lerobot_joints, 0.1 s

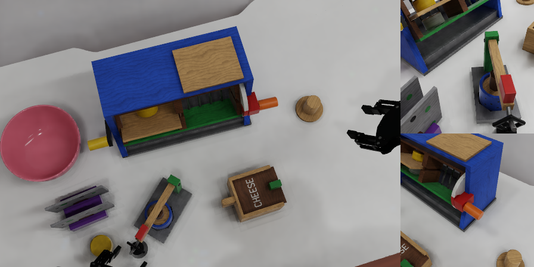R joints 14 45 33 103 -31 8 -80, 341 -271 173, 52 43 -74, 64 -77 1, 47. L joints -3 -72 -24 -98 60 4 80, 251 175 63, 47 -51 -72, -74 -68 0, 49. Camera 179 64 947, 28 -9 -96, -30 -95 0
{"right_j1.pos": 14.0, "right_j2.pos": 44.7, "right_j3.pos": 32.6, "right_j4.pos": 103.4, "right_j5.pos": -31.5, "right_j6.pos": 8.0, "right_j7.pos": -80.4, "right_grip.pos": 77, "left_j1.pos": -2.8, "left_j2.pos": -72.0, "left_j3.pos": -23.6, "left_j4.pos": -98.4, "left_j5.pos": 60.3, "left_j6.pos": 3.6, "left_j7.pos": 80.3, "left_grip.pos": 80}

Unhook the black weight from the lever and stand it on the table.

{"right_j1.pos": 13.9, "right_j2.pos": 45.0, "right_j3.pos": 32.5, "right_j4.pos": 103.4, "right_j5.pos": -31.6, "right_j6.pos": 8.1, "right_j7.pos": -80.5, "right_grip.pos": 76, "left_j1.pos": -2.8, "left_j2.pos": -72.0, "left_j3.pos": -23.6, "left_j4.pos": -98.4, "left_j5.pos": 60.3, "left_j6.pos": 3.6, "left_j7.pos": 80.3, "left_grip.pos": 81}
